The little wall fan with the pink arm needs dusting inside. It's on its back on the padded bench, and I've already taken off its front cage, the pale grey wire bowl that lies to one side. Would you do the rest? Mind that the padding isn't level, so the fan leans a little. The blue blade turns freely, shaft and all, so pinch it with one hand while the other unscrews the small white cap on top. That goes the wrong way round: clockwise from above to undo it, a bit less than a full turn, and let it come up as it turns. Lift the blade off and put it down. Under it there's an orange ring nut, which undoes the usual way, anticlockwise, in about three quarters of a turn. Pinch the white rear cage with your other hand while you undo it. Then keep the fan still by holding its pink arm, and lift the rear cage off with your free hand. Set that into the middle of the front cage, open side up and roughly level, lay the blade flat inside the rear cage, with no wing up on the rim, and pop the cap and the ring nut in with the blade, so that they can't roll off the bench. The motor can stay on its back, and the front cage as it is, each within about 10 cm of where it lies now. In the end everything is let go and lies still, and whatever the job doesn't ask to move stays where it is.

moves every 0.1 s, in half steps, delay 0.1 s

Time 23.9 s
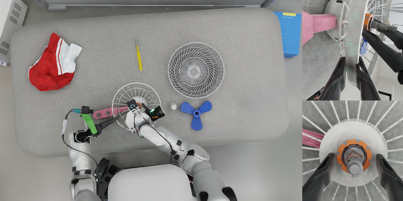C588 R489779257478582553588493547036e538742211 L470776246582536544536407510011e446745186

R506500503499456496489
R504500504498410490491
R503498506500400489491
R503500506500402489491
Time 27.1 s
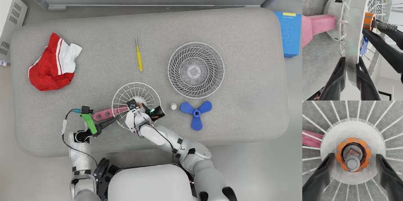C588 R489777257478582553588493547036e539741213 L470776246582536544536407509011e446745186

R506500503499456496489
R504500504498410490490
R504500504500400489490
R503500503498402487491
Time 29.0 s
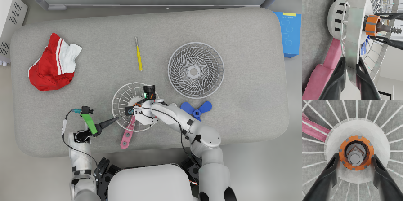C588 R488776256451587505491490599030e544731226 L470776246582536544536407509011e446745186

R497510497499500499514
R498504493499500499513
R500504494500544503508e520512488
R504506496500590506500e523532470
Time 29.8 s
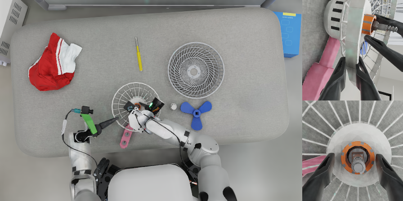C588 R487776256464583544568492572041e543738218 L469776246582536544536407510011e446745186

R506506500499554504479
R508506497497510500479
R511504503498456493489e523502502
R506504503498410487500e539490520
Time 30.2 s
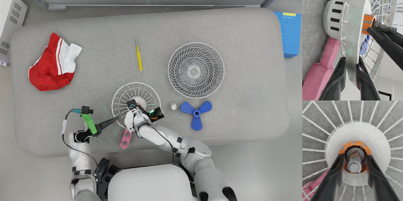C588 R488776257474582551586495552021e539740215 L469776246582536544536407510011e446745186

R507504504500398486500
R507502504500398486500
R507502501500400486500
R506502500501402487500
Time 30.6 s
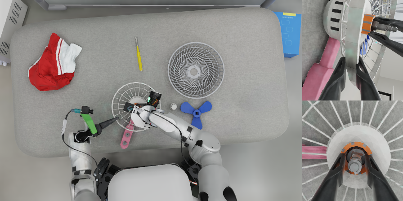C588 R487776256451585519524492597020e544736221 L469776246582536544536407510011e446745186

R507496498503448491500
R504490499503492494500
R507498498
R508504500e506494506
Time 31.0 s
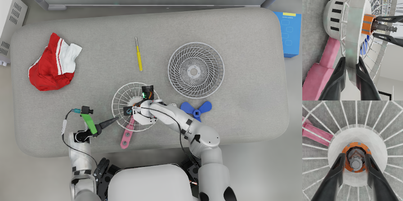C588 R487774255450587504491490599020e543731226 L469776246582536544536407510011e446745186

R507506501
R507504501
R507506501
R507506501
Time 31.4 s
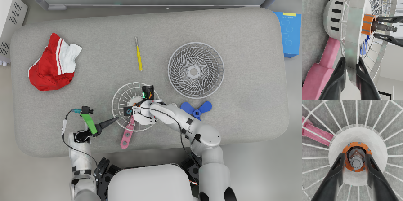C588 R487774255450587504491490599020e544730227 L469776246582536544536407510011e446745186

R504504501
R503502500
hold
hold
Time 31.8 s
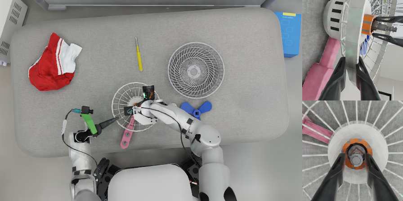C588 R488775255451587504491490599020e544730227 L469776246582536544536407510011e446745186

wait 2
R500500497500500500521
R501498496500500500521
R497502497503544503511
R492502500506590506500
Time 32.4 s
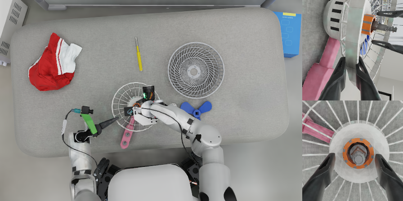C588 R488775255452587509499489599040e544731226 L469776246582536544536407510011e446745186

R494508497503600511500
R493512499503600514500
R497514500502598513500
R499512501500598514500
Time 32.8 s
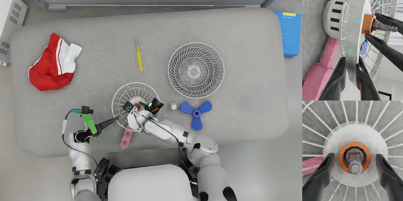C588 R487776257467583545568488572041e542738218 L469776246582536544536407510011e446745186

R500510500499554510500
R500508497497510503500
R504504501500502500479
R504500501500500500479e497508486
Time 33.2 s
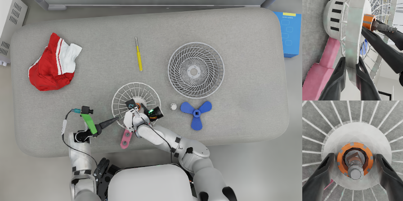C588 R488778257480581554589492546036e537741214 L469776246582536544536407510011e446745186

R503500503500456494489e521502504
R499500501496412490490
R504498504497400486490
R501500504498402487490
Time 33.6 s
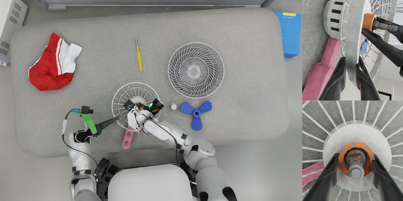C588 R487778257462584539559490580030e541739217 L470776246582536544536407510011e446745186

R501500501498402487490
R503500497500402486490
R504502496500446492514
R503504491501490496513
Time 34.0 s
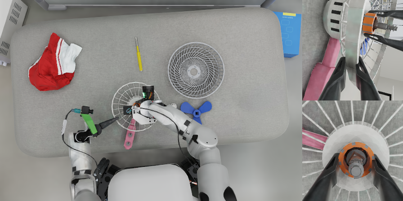C588 R487778256452587507493489599031e542732225 L470776246582536544536407510011e446745186

R498502493501546504508
R497500497502590510500
R499500496500598514500
R497500497502598513500
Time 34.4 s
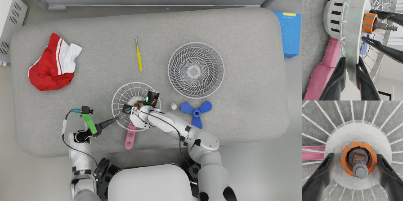C588 R487778256457585529535487593041e543736221 L470776246582536544536407510011e446745186

R497500497500600514500
R497500500502600516500
R501500501500554508479
R503500500500508503479
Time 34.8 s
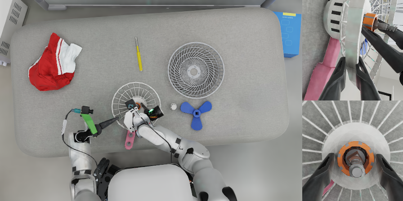C588 R488778257479581554588491547036e538741213 L470776246582536544536407510011e446745186

R506498503499454496489
R503498503497410489490
R503498506498402487490
R500498506498402487490
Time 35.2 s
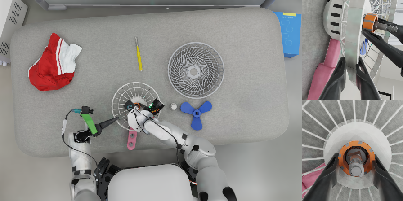C588 R487778257462584539559490580030e542739217 L470776246582536544536407510011e446745186

R500500503500402486490
R501500499500402486490
R503496497500446492490
R501494496500490497490
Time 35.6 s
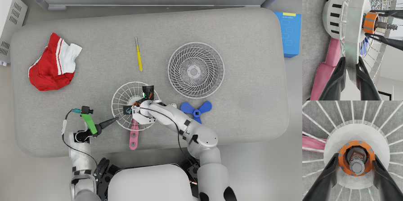C588 R487777256452588507493489599030e542731226 L470776246582536544536407510011e446745186

R500496497
hold
hold
hold
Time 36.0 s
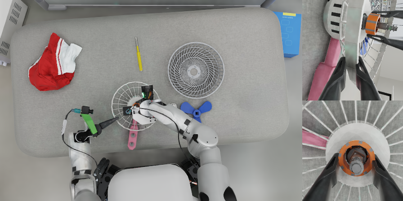C588 R487777256453588505490489599030e542730226 L470776246582536544536407510011e446745186

R499476496
R498452493
R499446496
R499446496
R528464508501532504490e544492503 L500500500500500500519
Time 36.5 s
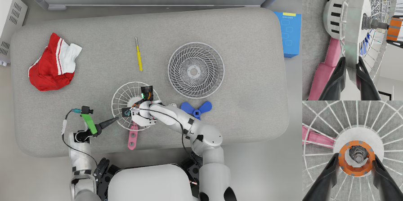C588 R487768254453588505490489599030e546730227 L470776246582536544536407510011e446745186

R558482520500562508490e565504487 L500500500500500500519
R577498521497572509490 L486494492500500500511
R580500521497578511490 L471488484
R581506522499576510490 L471492469504500513500
